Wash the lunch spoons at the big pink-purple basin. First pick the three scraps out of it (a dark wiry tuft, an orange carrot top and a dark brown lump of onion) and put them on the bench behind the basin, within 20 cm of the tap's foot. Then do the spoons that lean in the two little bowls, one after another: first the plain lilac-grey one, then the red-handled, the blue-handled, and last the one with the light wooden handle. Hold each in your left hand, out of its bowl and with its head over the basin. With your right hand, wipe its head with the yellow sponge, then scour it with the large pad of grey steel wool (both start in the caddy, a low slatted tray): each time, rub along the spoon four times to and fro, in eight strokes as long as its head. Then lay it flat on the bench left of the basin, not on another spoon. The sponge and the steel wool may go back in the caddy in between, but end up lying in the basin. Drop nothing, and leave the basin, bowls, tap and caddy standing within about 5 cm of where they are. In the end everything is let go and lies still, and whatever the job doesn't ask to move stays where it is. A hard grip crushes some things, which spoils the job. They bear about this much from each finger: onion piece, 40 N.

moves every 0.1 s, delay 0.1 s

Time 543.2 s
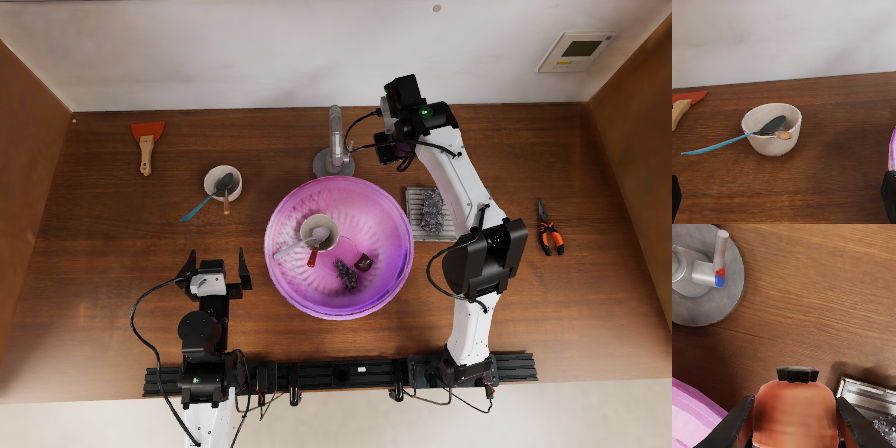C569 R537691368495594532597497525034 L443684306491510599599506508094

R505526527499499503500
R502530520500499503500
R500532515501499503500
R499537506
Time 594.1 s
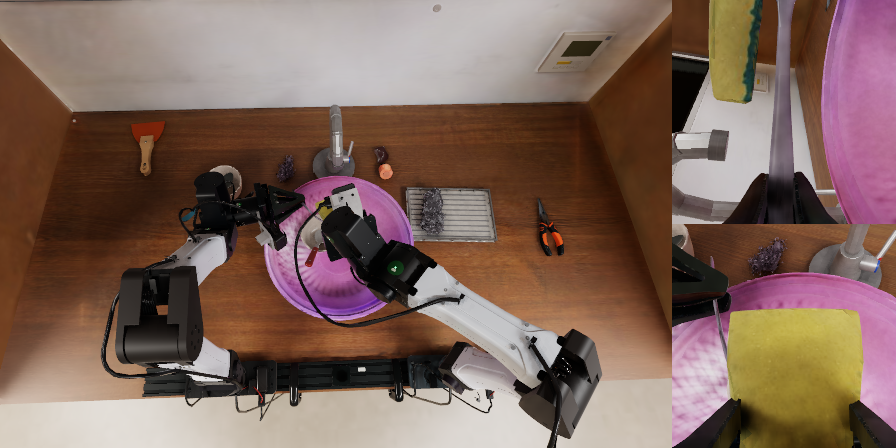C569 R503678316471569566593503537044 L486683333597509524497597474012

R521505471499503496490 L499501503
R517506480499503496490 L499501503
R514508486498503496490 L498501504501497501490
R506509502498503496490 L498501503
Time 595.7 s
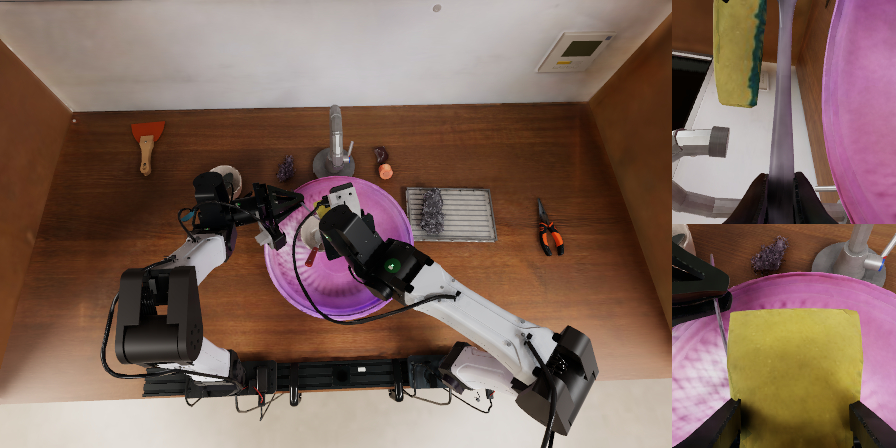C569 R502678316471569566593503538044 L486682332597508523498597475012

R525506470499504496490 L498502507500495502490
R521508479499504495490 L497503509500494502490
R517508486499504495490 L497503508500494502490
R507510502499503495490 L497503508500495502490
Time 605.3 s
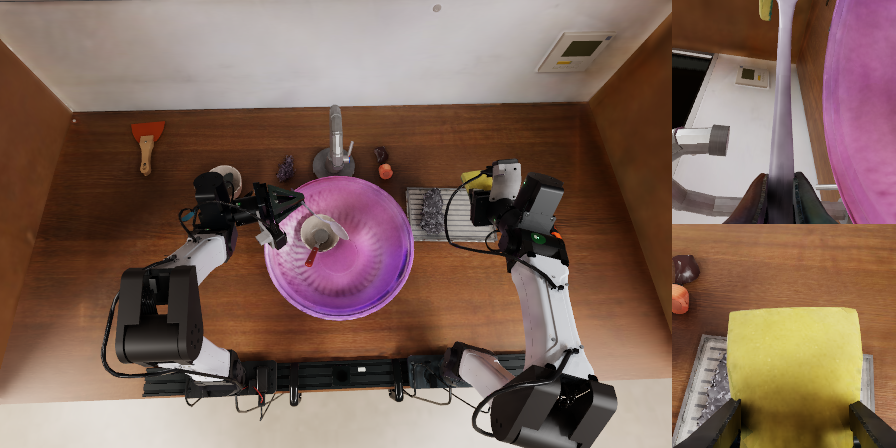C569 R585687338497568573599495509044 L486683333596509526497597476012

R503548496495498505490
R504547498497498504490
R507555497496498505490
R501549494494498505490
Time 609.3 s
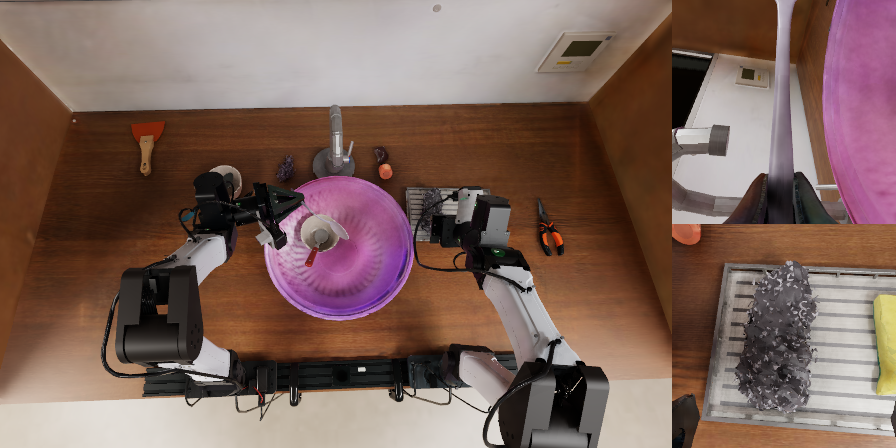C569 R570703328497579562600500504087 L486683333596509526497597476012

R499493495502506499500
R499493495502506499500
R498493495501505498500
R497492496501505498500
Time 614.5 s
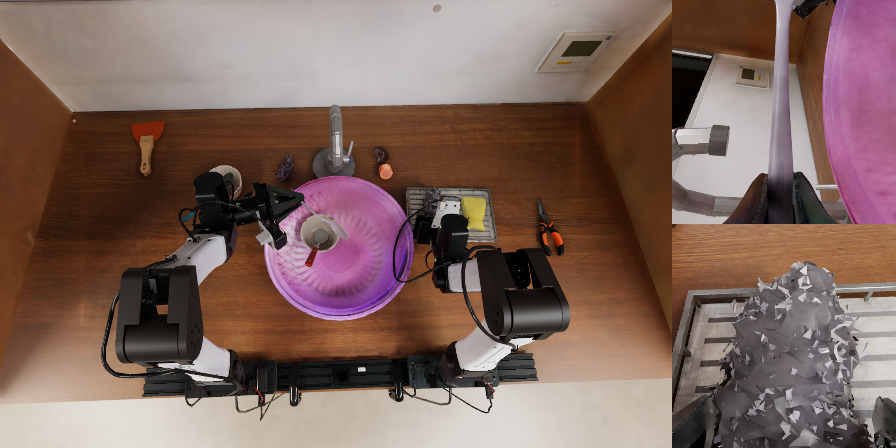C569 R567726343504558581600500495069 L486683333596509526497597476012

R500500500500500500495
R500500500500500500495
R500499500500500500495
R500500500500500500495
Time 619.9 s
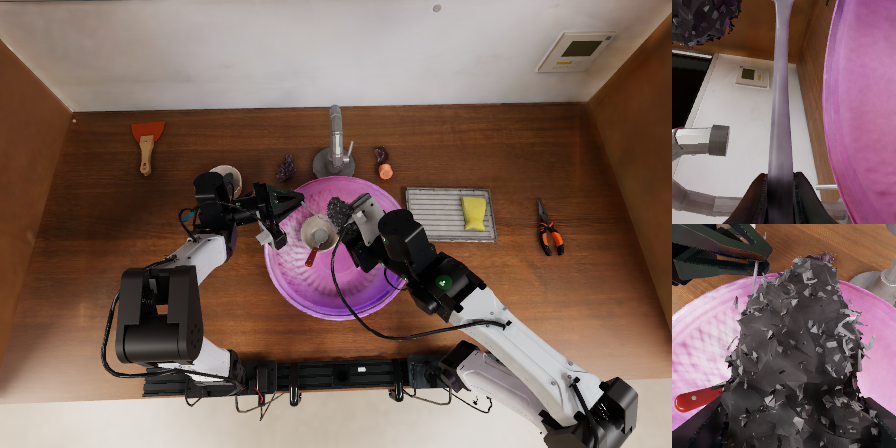C569 R510676313448563558575500567056 L486683333596509526497597476012

R496504500500497499490
R496504500500497499490
R496504501500497500490
R496504500500497500490
R497504499
R499503499
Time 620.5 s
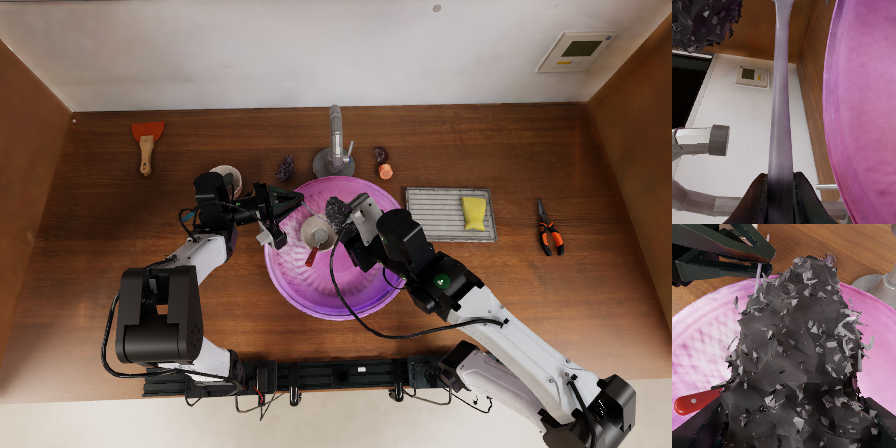C569 R509676314447562558573499568056 L486683333596509526497597476012

R499503499
R500502499
R500502499
R500502499
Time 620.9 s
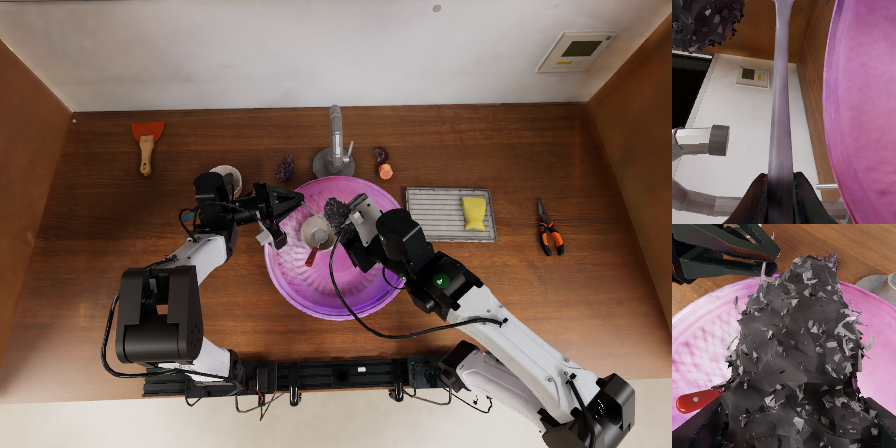C569 R509677314447562557573499569056 L486683333596509526497597476012

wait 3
R506501492
R512501484
R513501483
R512501486
R502502499 L500498501
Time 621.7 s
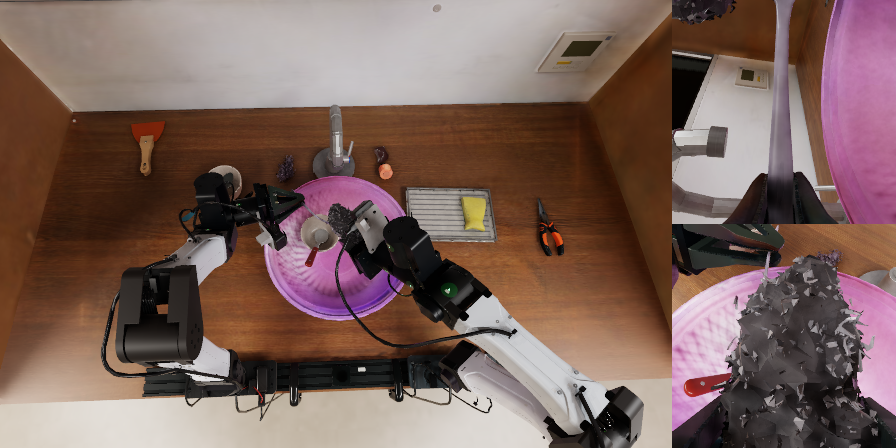C569 R511677310446562557572500569056 L486683333596509526497597476012

R494501510
R485502520
R478498528 L501498499
R477500529 L502497497
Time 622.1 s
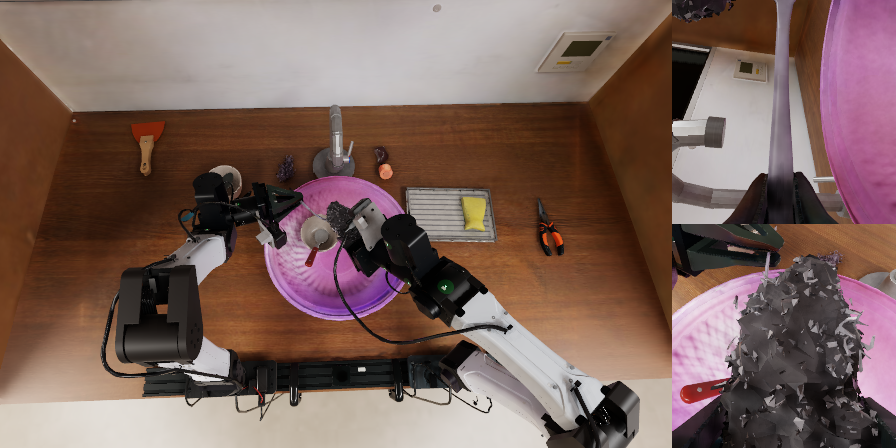C569 R508678315446561557572500569056 L485684334595510529497597476012

R479505527 L502497496
R485505519 L503495495500503499490
R490505513 L503495495500504499490
R502502501 L503495495500504499490
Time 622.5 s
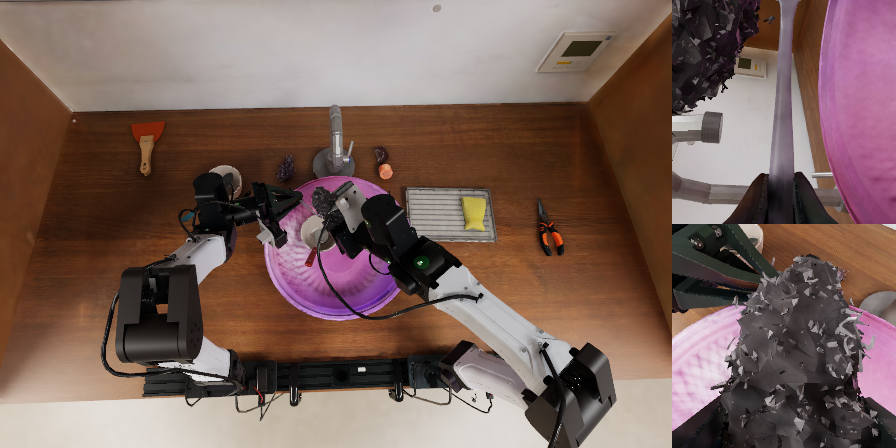C569 R501679321444561556571501570056 L485685335595511530497596474012

R511498492500502498490 L503493496502503499490
R521496483500502498490 L502493497502503499490
R528496476501503497490 L501494499
R530498475501504497490 L498496504502498501490
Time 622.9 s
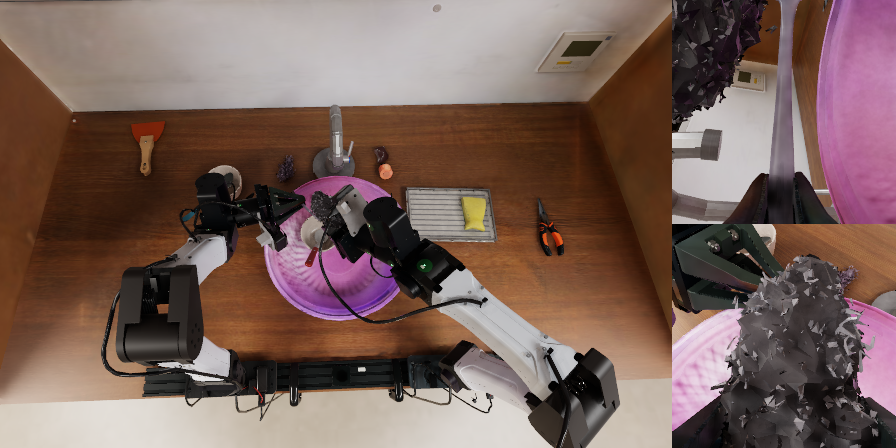C569 R504677315441561554569503572056 L487684331597509522497596474012

R530502477501505496490 L495497508502496502490
R524504485501505496490 L495498508502495502490
R518504492501504497490 L495498509502495502490
R506504504500504497490 L495500508502495502490
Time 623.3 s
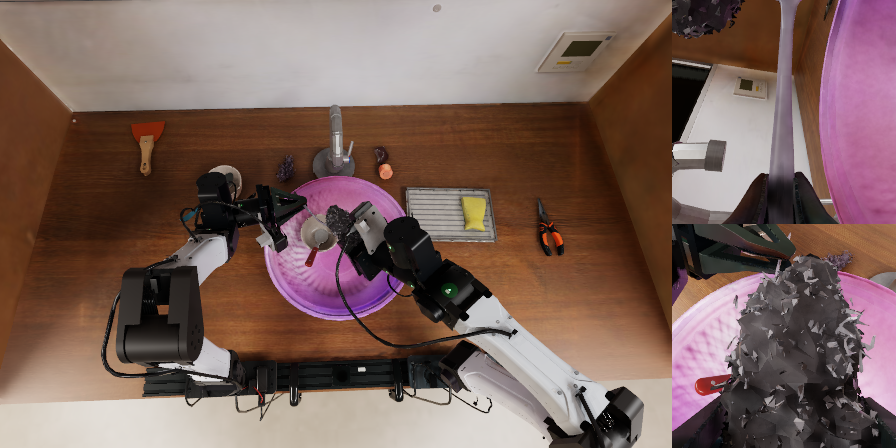C569 R510676309443561555570501571056 L487683331597509522497597474012

R498504512500503497490 L496501508501496502490
R489504523500503497490 L496501507501496501490
R483502529500503498490 L498500505
R480501530 L502500500
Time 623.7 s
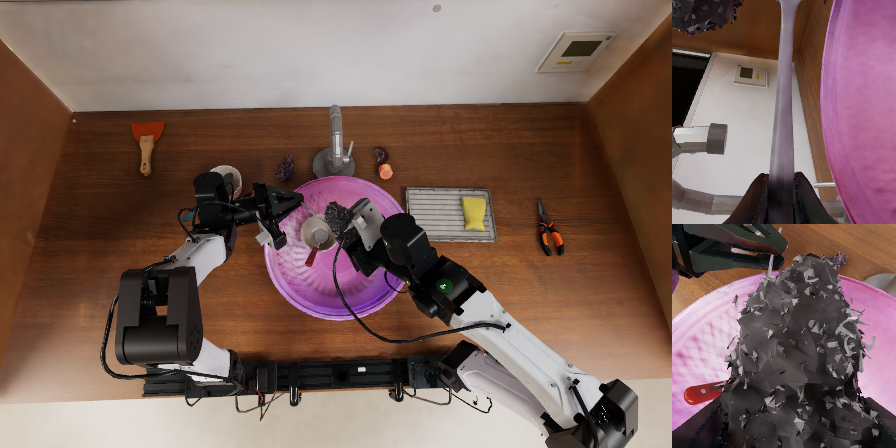C569 R507678315445561557572500570056 L485683335595510529496597477012

R480504527 L505500495498503499490
R485505519 L506499493498505498490
R491506513 L507498491498506497490
R502503500 L507498491499506497490
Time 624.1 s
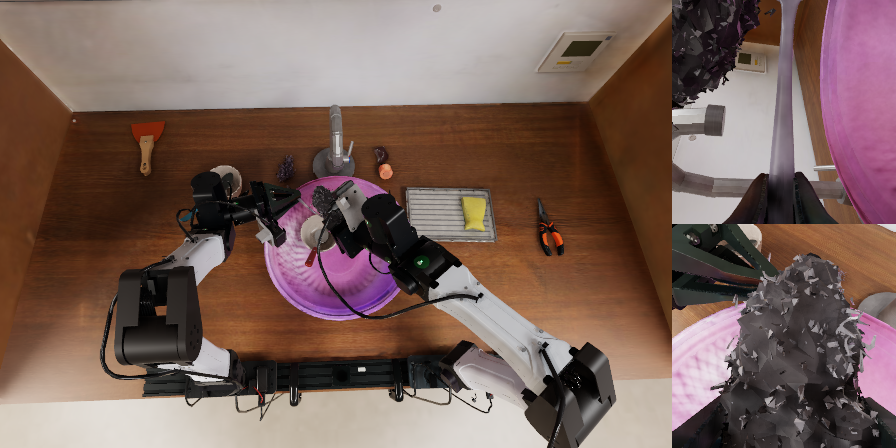C569 R502678322445561557572500570056 L484684336594511531496597476012

R511501491499501497490 L506498492499505498490
R520500481499502497490 L504500493498504498490
R527500474500502497490 L502501496
R530503473500503496490 L497502501
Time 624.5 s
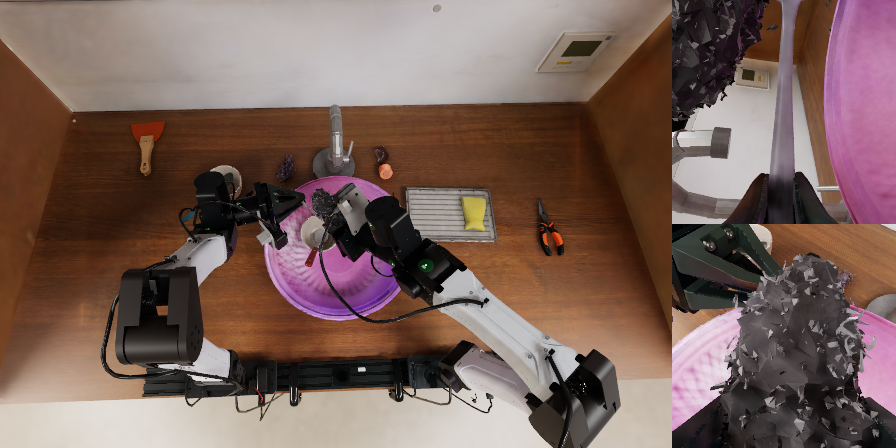C569 R505676315441559555570502572056 L488682332597508522498597475012

R530507475499504496490 L494504506500496502490
R524509484499504495490 L493505508500495502490
R518508491500504496490 L493504508501495502490
R506506503500504496490 L495503507501495502490
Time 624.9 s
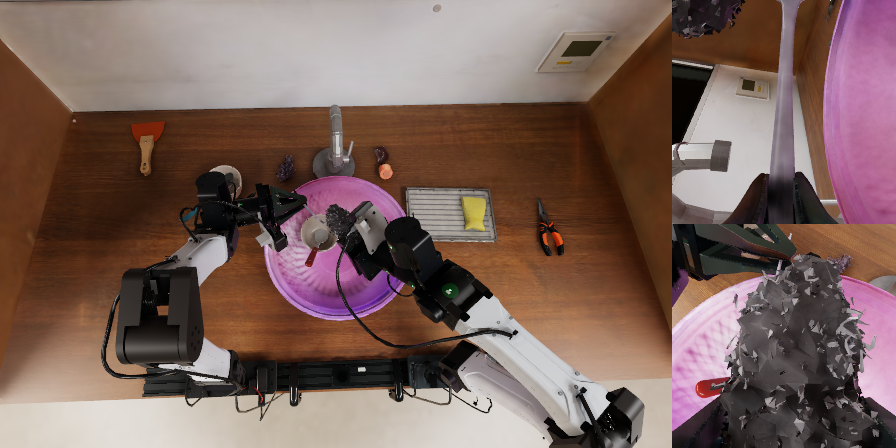C569 R510676309443560556570501571056 L487682332597508522498597474012

R499505512500504496490 L496503507501496502490
R490506522499504496490 L497503507501496502490
R483503529500503497490 L498502504501497501490
R480502530 L502501500
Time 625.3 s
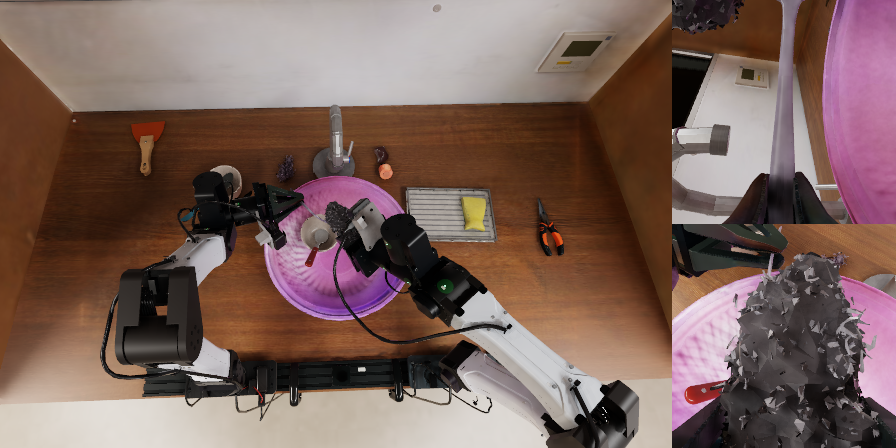C569 R507678315445562557572500570056 L485683334595510529497597476012

R480505528 L504500496
R485506519 L507500492498505498490
R491506513 L507499491498506498490
R502504499 L507498491499506498490
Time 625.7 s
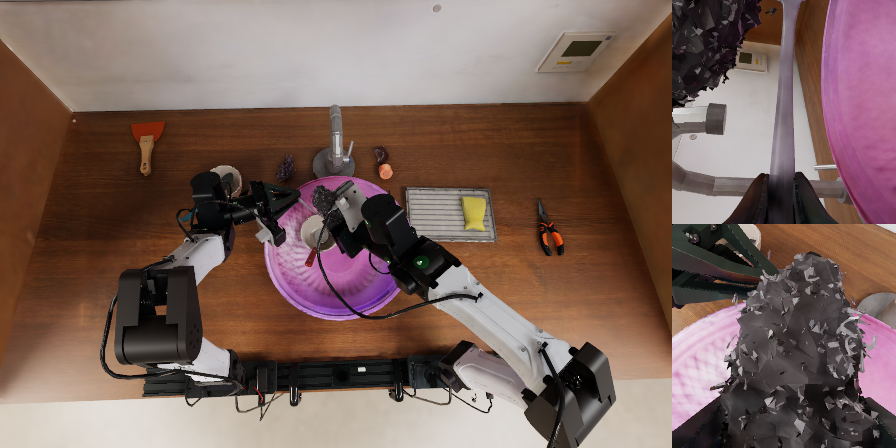C569 R502678322445561557572500570056 L484683336594511531496597476012

R510501491 L506498492499505498490
R519499481 L504498493499504498490
R527499474499502498490 L502499496
R530501473500503497490 L498500501
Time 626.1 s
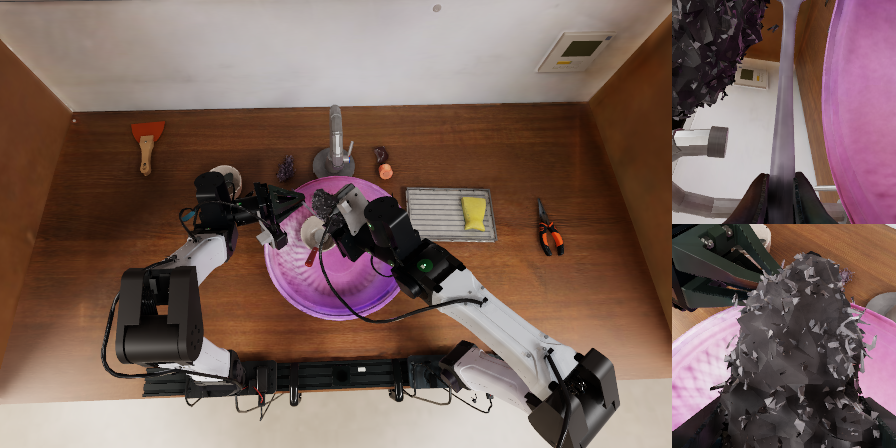C569 R504676316442560555570502572056 L488682332597509523497597475012

R530505475500504496490 L494502506501496501490
R523508483500504496490 L493503507500495502490
R517507491500504497490 L493504507500495502490
R506505503499504497490 L495504506500495502490
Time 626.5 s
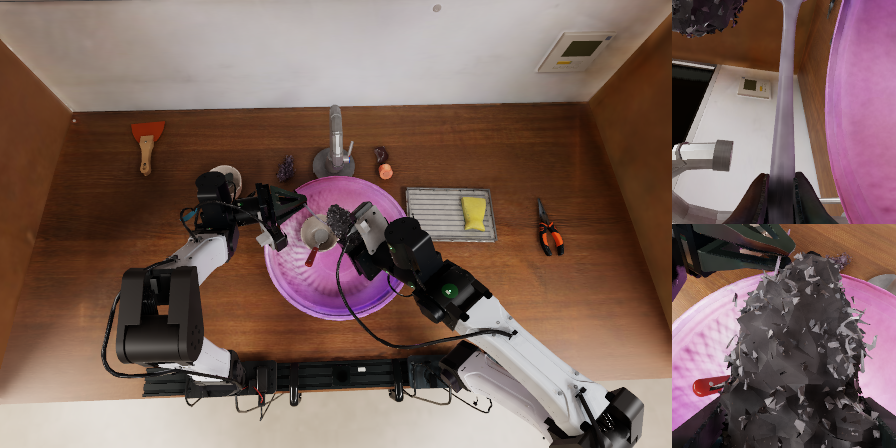C569 R510677309443560556570501571056 L487682332597508522498597475012

R498504512499503497490 L496503506500496502490
R489504522499503497490 L498503504500497502490
R481501529500503498490 L500501502
R479500531 L503499499
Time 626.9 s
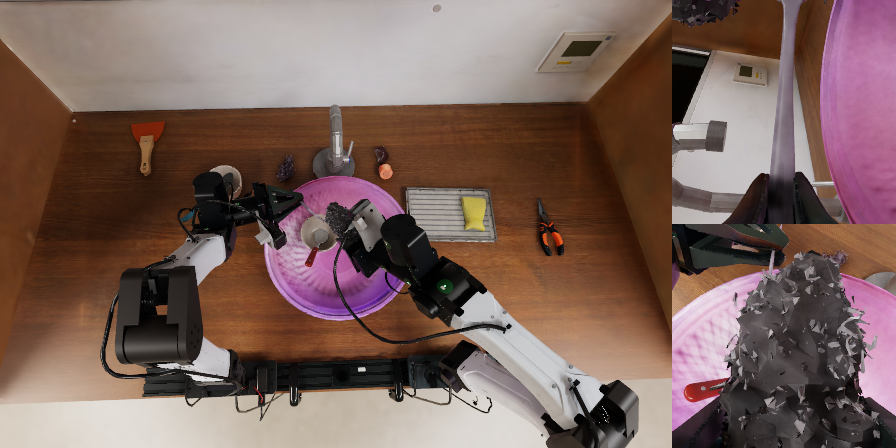C569 R506679316445562556572500570056 L484684335595511530497597475012

R480503528 L504497496501503499490
R486503520 L505495494500504498490
R491504514 L506495493500505498490
R502501501 L506495493500505498490
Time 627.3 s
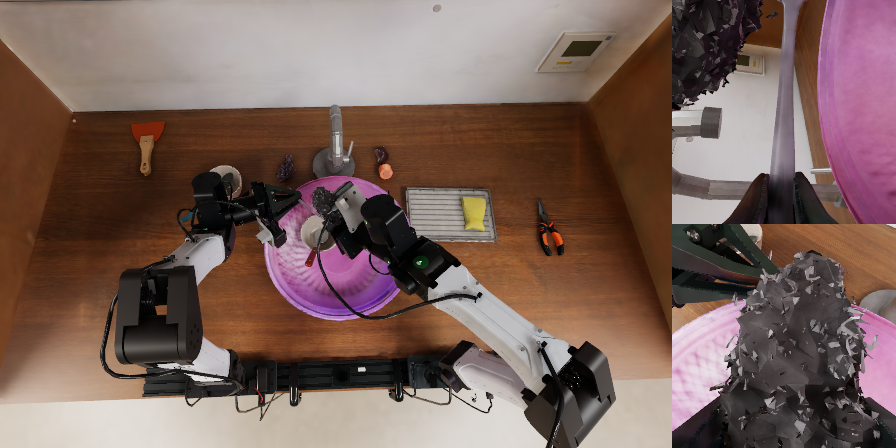C569 R502679321445562557572500570056 L484684335594512531496597475012

R511499492 L505495493500505498490
R520497481 L504496494500504498490
R527497474 L502497497
R529499474500503498490 L497499502
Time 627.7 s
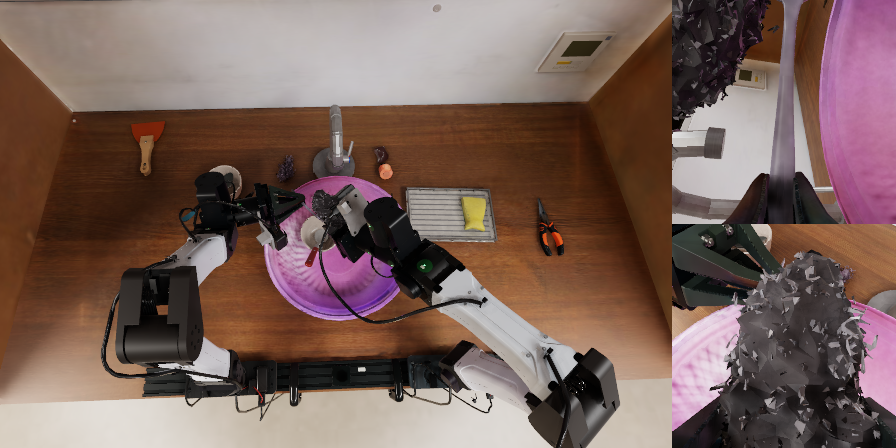C569 R504677316442560555570501572056 L488683332597509523497597474012

R529504477500504497490 L494500506501496501490
R523506484500504497490 L493501508501495502490
R517505491500504497490 L494502508501495502490
R513501495500504497490 L495502507501495502490
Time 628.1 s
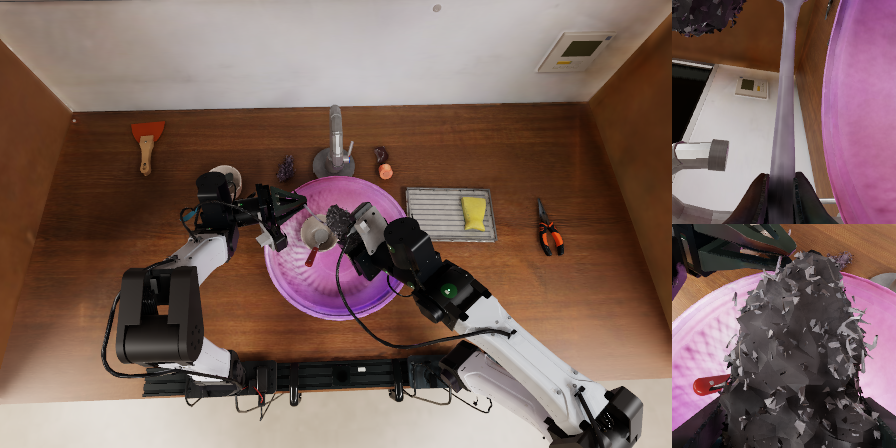C569 R510677309443561555570501571056 L487682332597508522497597474012

R512496496500504497490 L496502507501496502490
R517480491500504497490 L496502506501496502490
R519463489501503499490 L499500503
R512457496505503502490 L502499500
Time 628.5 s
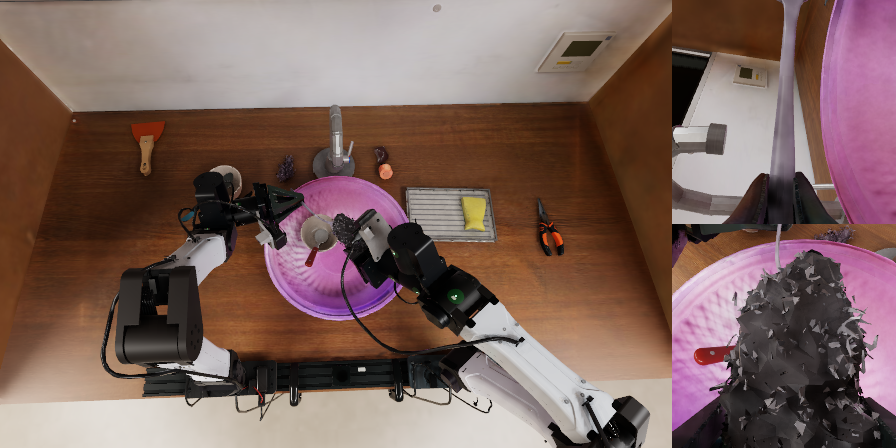C569 R515679303448569550571502571056 L486683334596510527497597475012

R504458504508503505490 L502500498
R502468506507503504490 L502504498
R502474505506503503490 L502505498
R502473506507503503490 L502504498
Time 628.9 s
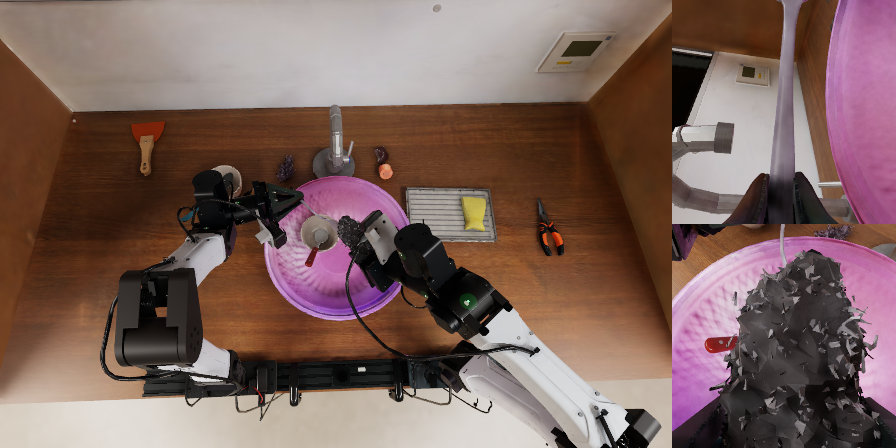C569 R516675303447567552571501571056 L486682334596510527497597475012

R502473506507503503490 L501504498
R503478506506503503490 L501504498
R503487504504503501490 L501504499
R503495503 L501504499
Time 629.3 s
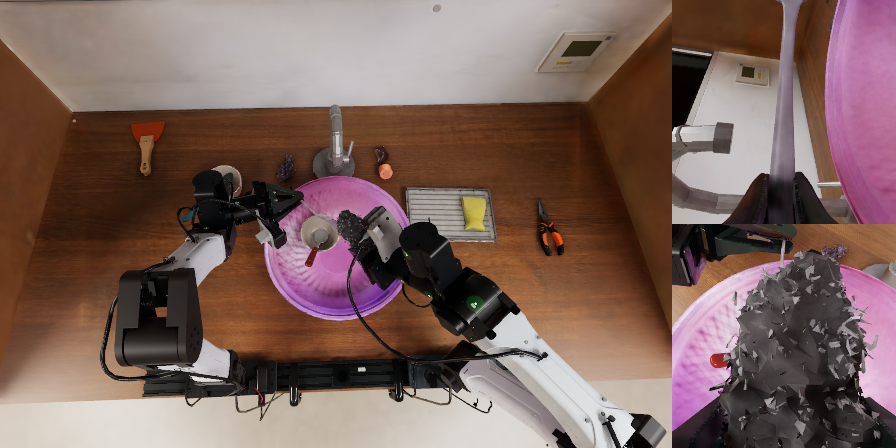C569 R516669304445563555571500570056 L486682334596510527497597476012

R502499502 L500504499
L500504499
L500504499
L500504499
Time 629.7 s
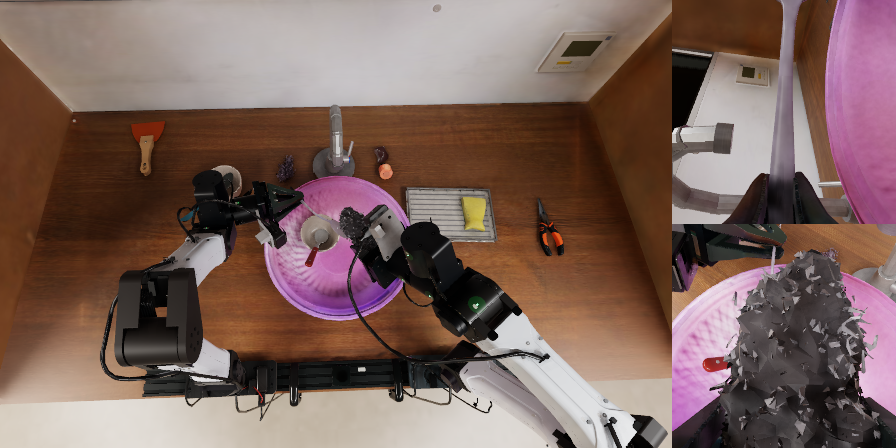C569 R516669305447563557572499569056 L486682334596510527497597476012

L500503499
L500503499
L500503499
L500502499
L500502499
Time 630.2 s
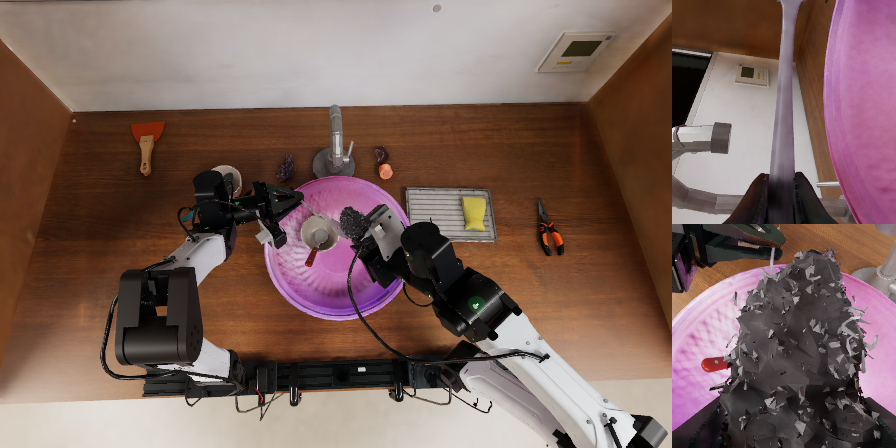C569 R516669305447563557572499569056 L486682334596510527497597476012

L500501499
hold
R511500503500503501490 L488499501495496500490
R523500507500506501490 L476498504491491501490
R533501509500508500490 L463493508490487503490
R536506509499508499490 L456484512493484505490
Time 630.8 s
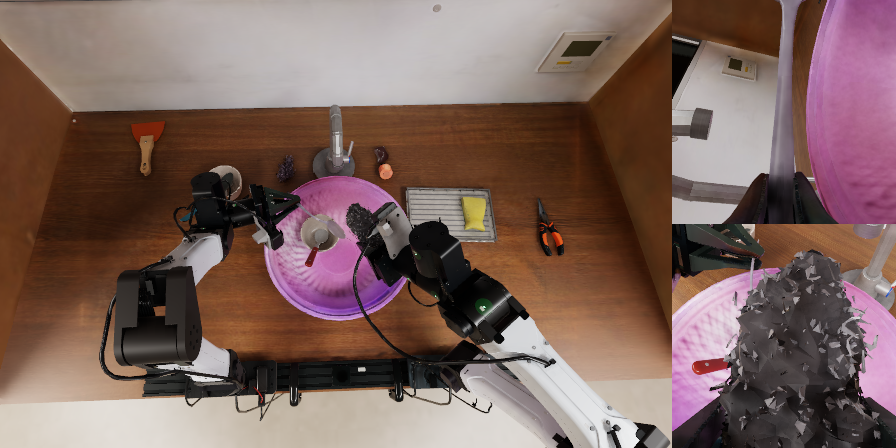C569 R522666307451561562578499563056 L480687332594515530499591458012

R525509506498504499490 L465477515501487505490
R526511505498504499490 L464474518502487507490
R531514506498505499490 L461477516497486507490
R526514504498504498490 L465478516500487507490
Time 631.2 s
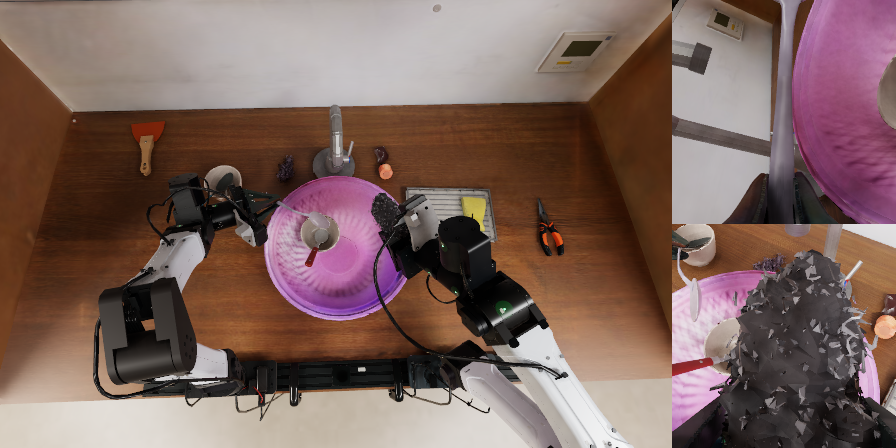C569 R533665311457559568584499554056 L469686334589523539503583444012

R527515504498503498490 L463475517502487508490
R530517506497504498490 L460477515497485507490
R525517505497503499490 L464479514499487507490
R525519506497503499490 L463479512498487508490
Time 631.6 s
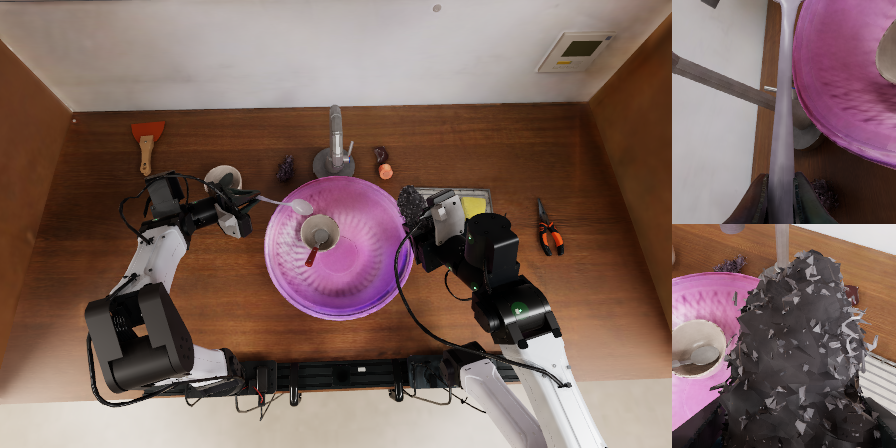C569 R544665314465559573589498545056 L458684337582531549508578438012

R529521508497505499490 L462482509495486508490
R523520506497503499490 L467482509498488508490
R522521508498504500490 L467485507498487509490
R525524512499506500490 L466488503494485508490
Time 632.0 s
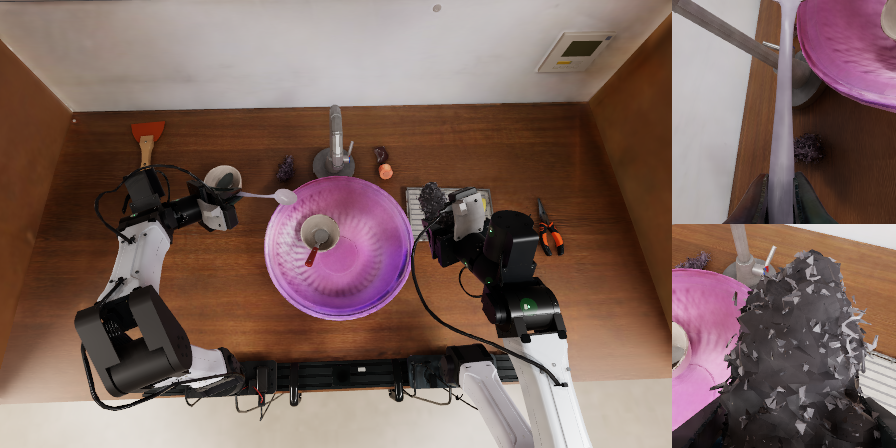C569 R553667317472559576593498537056 L450684338574540554512571431012

R521524510498505500490 L470487502496487507490
R518533511496506500490 L468489500494487507490
R518539515497507501490 L467493495490487505490
R515538511496507501490 L471491497493489505490
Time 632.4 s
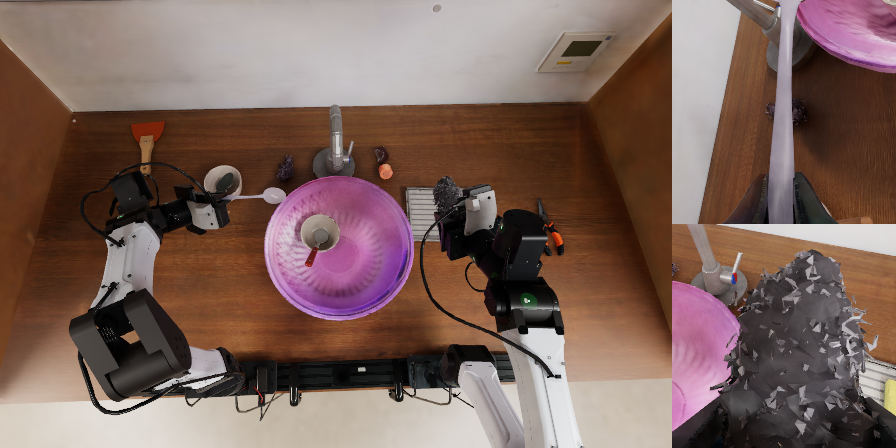C569 R560671322479556580596496528056 L442686335566550556519561423012

R516544511494509501490 L471497494493489506490
R517545514496512501490 L471504488489488505490
R516542510495511501490 L475502490492490504490
R515546508493512501490 L477505487491490505490
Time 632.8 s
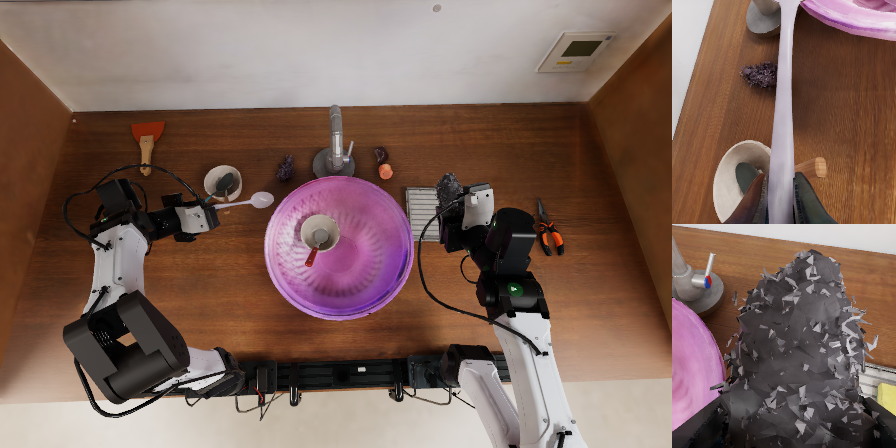C569 R564681327485556581598497519056 L434690330559559555527549417012

R513544511496512501490 L479511481489489504490
R511545509495511501490 L480512481489489504490
R510551506493511501490 L481516476488489503490
R508549507495511501490 L482518473486488503490
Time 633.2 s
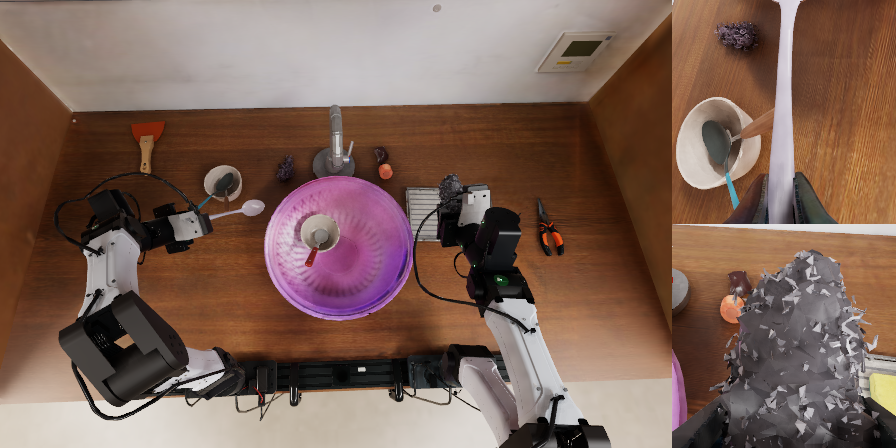C569 R567690333494555583600498509056 L429697324553568551534538414012

R507546505495511501490 L483516475487489503490
R507550503494511501490 L483517474487489503490
R508549505495512501490 L482519472486488503490
R508547503494511501490 L483518474487489503490
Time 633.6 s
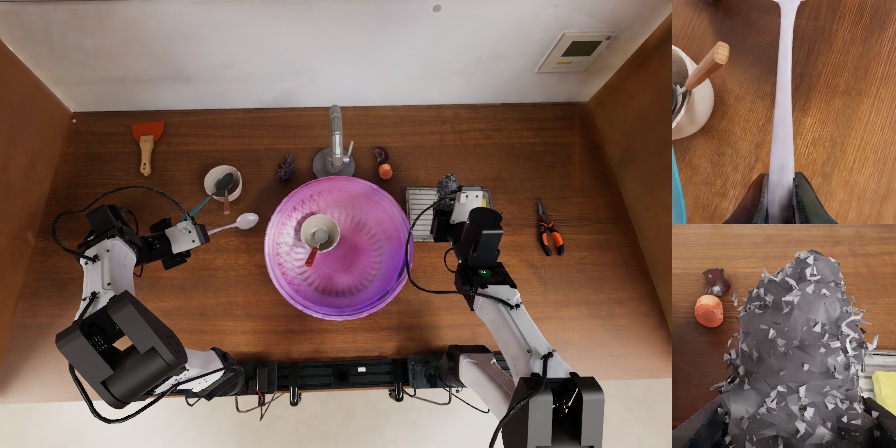C569 R568698338500554584600499501056 L426703317549574546541526413012

R509549501494511501490 L482519473486489503490
R509547503495512501490 L482521471485488503490
R508546500494510500490 L484521473485489502490
R507544496494509500490 L484524472484488502490
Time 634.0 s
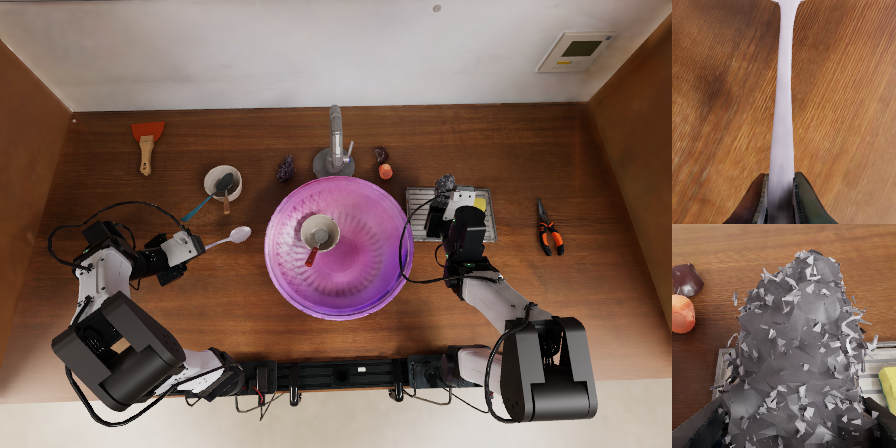C569 R569710343508555583600500491056 L421710308543582538551514415012

R507539495495507500490 L483528470482488502490
R506533492495505500490 L486522476485490501490
R505534490495504500490 L489522483490493502490
R504533491496503500490 L491522488494495502490
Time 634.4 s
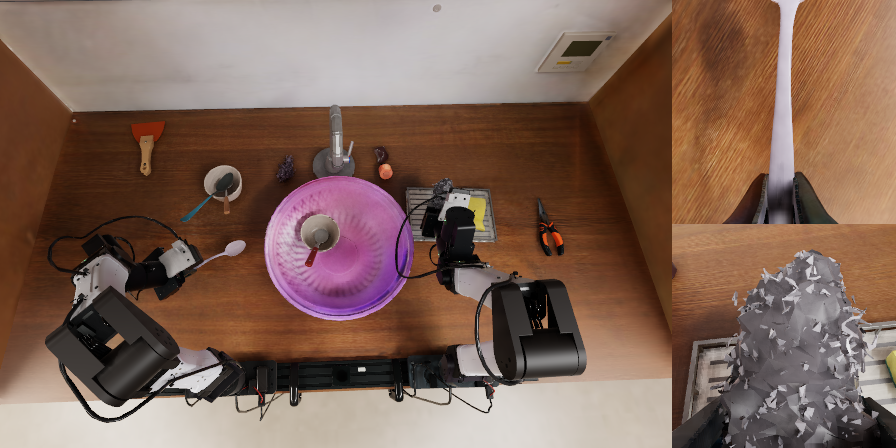C569 R570716345511554583599501486056 L418718301540586530557502418012

R503538489494503500490 L493527491495496501490
R503540487494502499490 L494529495497497501490
R502531487495501499490 L495519497498497501490
R502524486494501499490 L497509497498497501490
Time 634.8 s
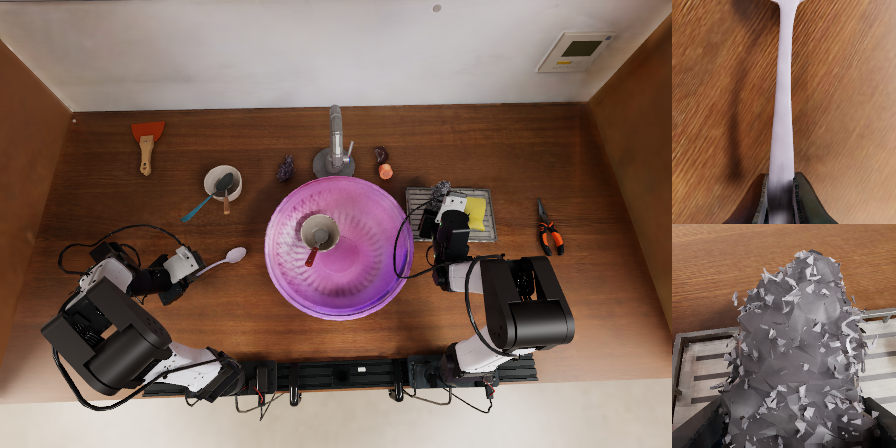C569 R570722345512555583599501485056 L418726300540587528558500418012

R502517487495501499490 L495502499499497502490
R502514488496501499490 L495501500499498502490
R502514488496501500532 L495500499499498501530
R502514488496501500532 L495500500499498501530
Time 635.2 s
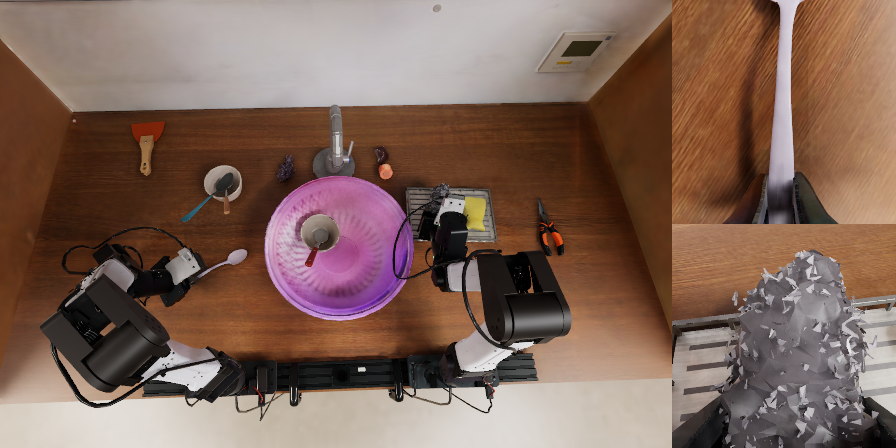C569 R570723344513556582599500485067 L418726299540587528558500419019

R502512490496501500520 L495500500500498501521
R501508494 L496500500
R501504497 L497500500
R500502498
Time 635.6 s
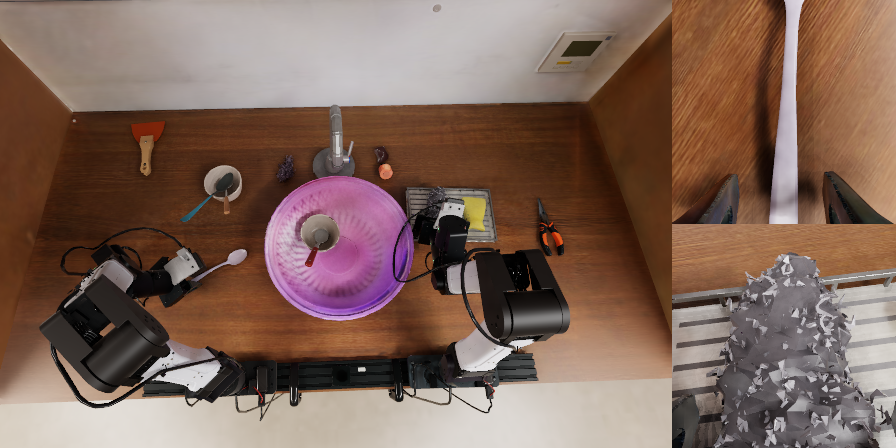C569 R570726342513558580599500484087 L417726299539588529560500420040

hold
hold
R500484500 L502483501
R500468499 L505467501500499501500
R502442504505499500500 L517452504500494504500
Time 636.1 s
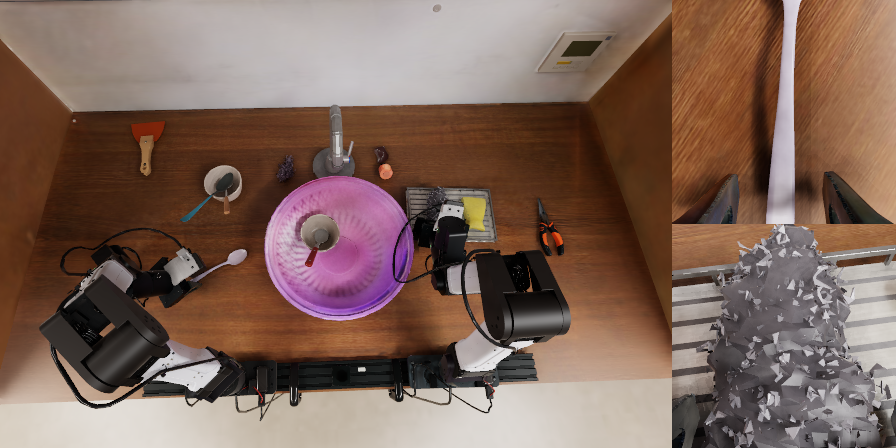C569 R571727338514564575599498484087 L419724297541587526560496420040

R503424511511499500500 L525443512501490508500
R504438513516499500500 L533449512499488506500
R505457513519498499500 L534459507497487503500
R507479506517497498500 L532467503495486502500
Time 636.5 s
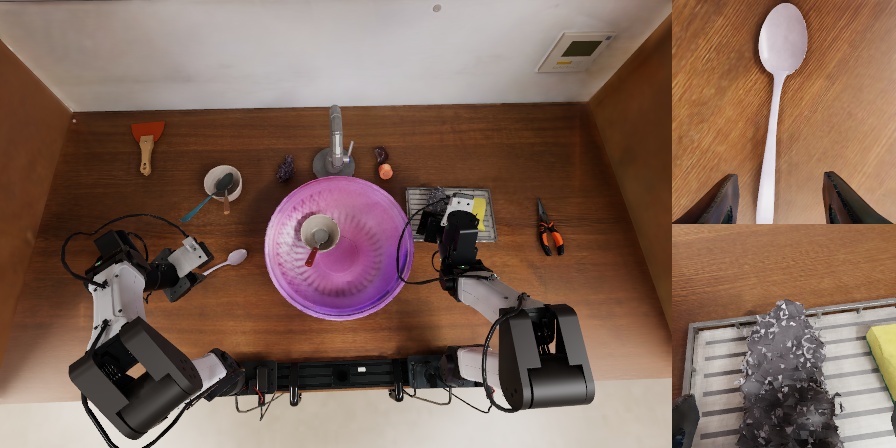C569 R571708341513552584599501484087 L428708301532590530566502425040

R506495498508497497500 L520477502496489501500
R505503496506496497500 L519474503498489502506
R505501497510495497500 L522470505498489503506
R507502495511495497500 L528461507499489504500
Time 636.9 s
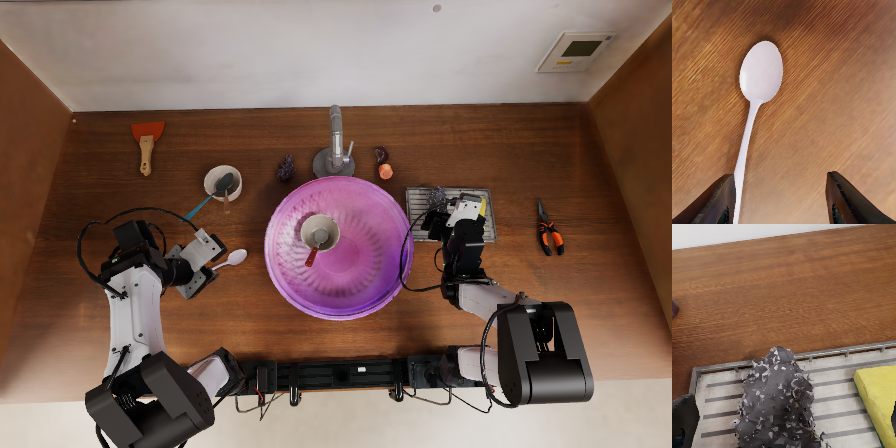C569 R574706341514536592599502484087 L438700300527592528574499432046

R508506493509494496500 L529460508500487504500
R508505493508494495500 L530463507499485504500
R508505494508493495500 L531465505498484504500
R517505489501491492486 L532468506498483504500
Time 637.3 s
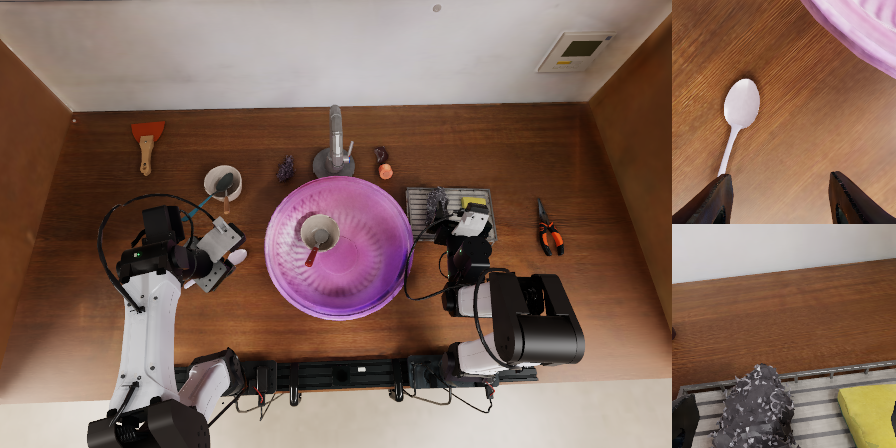C569 R578705340514523596599502485087 L448692302523594527578499438046

R526507484493490490486 L533470506499483505500
R529500482492488488493 L534473505499482505500
R517487490495486491500 L535477506499482504500
R506485495494485494500 L536483507498481504500
